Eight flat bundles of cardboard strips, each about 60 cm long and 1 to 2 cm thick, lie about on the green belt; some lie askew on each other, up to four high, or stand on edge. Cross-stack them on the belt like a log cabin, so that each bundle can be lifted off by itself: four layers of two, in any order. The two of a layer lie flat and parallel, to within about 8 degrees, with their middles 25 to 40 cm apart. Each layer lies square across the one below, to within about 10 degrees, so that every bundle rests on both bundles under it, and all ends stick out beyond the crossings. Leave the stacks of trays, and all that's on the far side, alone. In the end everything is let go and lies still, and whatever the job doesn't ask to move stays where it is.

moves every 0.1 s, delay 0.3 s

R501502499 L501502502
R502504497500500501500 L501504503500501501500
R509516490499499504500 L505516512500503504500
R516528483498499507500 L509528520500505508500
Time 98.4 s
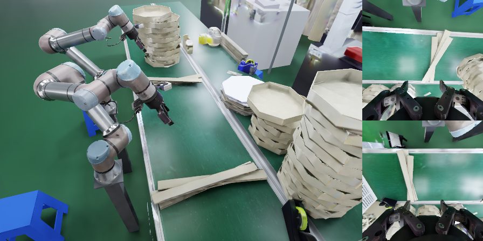C544 R492664417546588512474501597087 L439664597547587514470501595087

R527547472496498511500 L514546534500508513500
R535563464495497515500 L519562545500510517500
R542575456494497518495 L523574555499513520495
R546584451494497520495 L525583561498514522495
R549588448493496521493 L526588565497516523493
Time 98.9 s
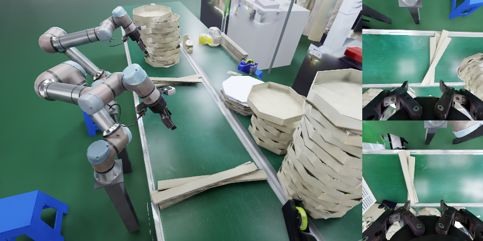C544 R496672412540591510473501596087 L442672602541590513474498597087

R550591447493496521490 L526589567497516523490
R550590447493496521495 L526589567496517522495
R550589448494496521500 L526588566496517522500
R544579454495496519500 L523579559495515519500
R539570459495497517500 L521569551495513517500
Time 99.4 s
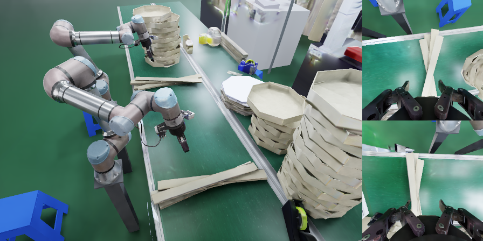C544 R511697397520598505470501595081 L449697621520598506491495599081

R529552470497498512500 L515551538496509513500
R520536479498498509500 L510536526497506509500
R512522487499499505500 L506522516499504505500
R507512493 L503512509499502503500
R504506497 L502506505
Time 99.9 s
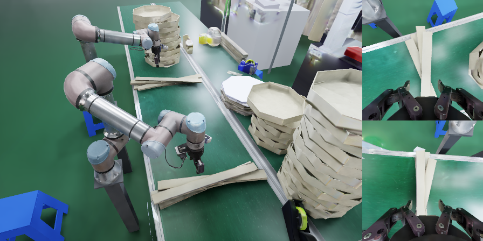C544 R522718385502600501467500594079 L456718636502600500505500600079

R502502498 L501502503
R502501499
hold
hold
hold
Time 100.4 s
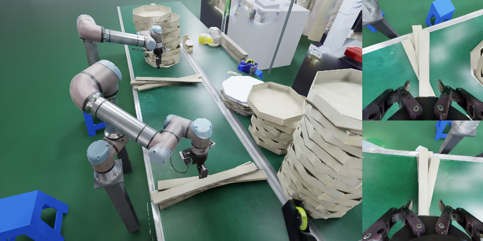C544 R524721383500600500466500594079 L456721638500600500506500600079

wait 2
R503503502
R506506503
R520523507
R533540511
R540562514
R544580515
R535584512
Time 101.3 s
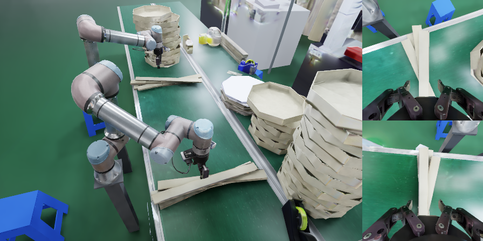C544 R527724384500600500466500594079 L456721638500600499506501600079

R524583509
R513566506
R506549504
R502531503
R500518502
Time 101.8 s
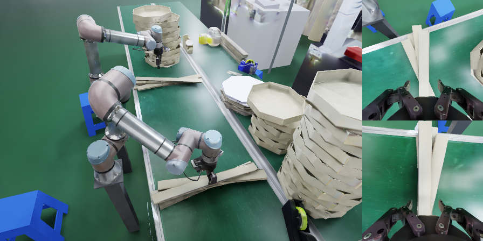C544 R538747387500600500466500594079 L456721638500600499506501600079

R499510501500500500485
R499506501500500500485
R499503500500500500460
R499501500500500500460
R499499500500500500460
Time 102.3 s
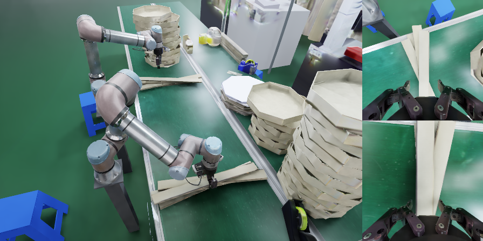C544 R539754388500600500466500594079 L456721638500600499506501600079

R500498500500500500460
R500495500500500500460
R500493500500500500460
R500483500500500500460
R501473499500500500460
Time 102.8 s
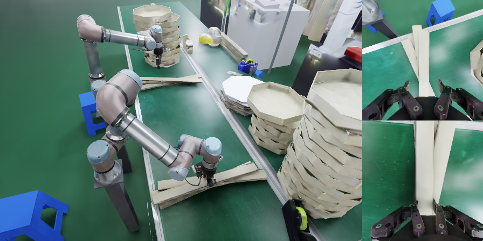C544 R538755388500600500466500594042 L456721638500600499506501600079

R501465499499500500460
R501460499
R501465499
R501472499
R501481500
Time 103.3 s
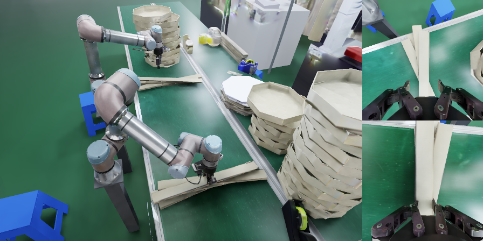C544 R538749388500600500466500594041 L456721638500600499506501600079

R501488500
R501492500
R501494499
R501496499
R501496499
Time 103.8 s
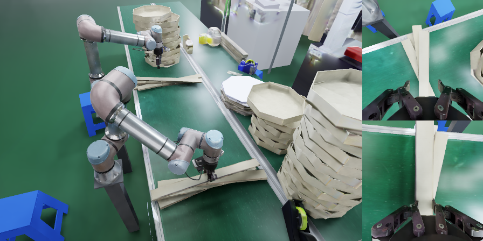C544 R538743388499600500466500594041 L456721638500600499506501600079

R501498499
hold
hold
hold
hold
